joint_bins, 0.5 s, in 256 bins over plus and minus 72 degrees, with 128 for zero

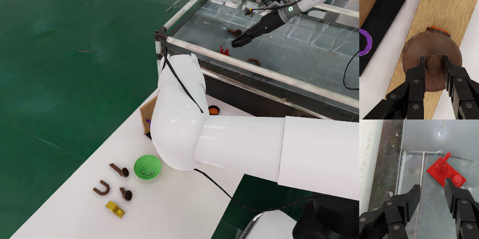R joints 82 -21 -63 80 -88 -42 76, 556 -368 283, 64 24 -73, 30 -95 -5, 28. L joints -100 69 86 -69 -82 -59 101, 500 21 183, 21 -35 -91, -86 -52 0, 18. Camera 135 486 928, 40 -46 -79, -75 -66 0

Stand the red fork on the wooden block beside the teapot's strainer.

129 125 125 125 117 129 138 77 128 128 128 128 128 128 128 33
